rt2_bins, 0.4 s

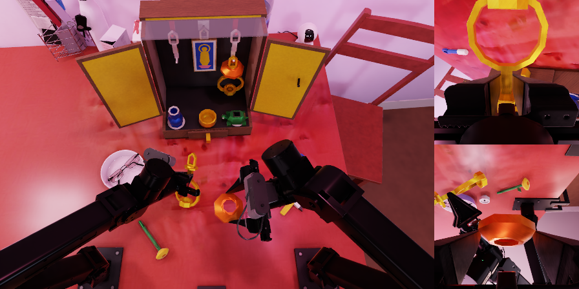R 132 -52 240, -8 71 -70, -100 -8 4, 66. L 244 61 119, 51 -52 -69, 43 84 -32, 14. Camera -5 -4 861, 43 -2 -90, 0 -100 2

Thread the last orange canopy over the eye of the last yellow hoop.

0 158 163 178 120 123 122 183 123 106 158 102 46 92 255
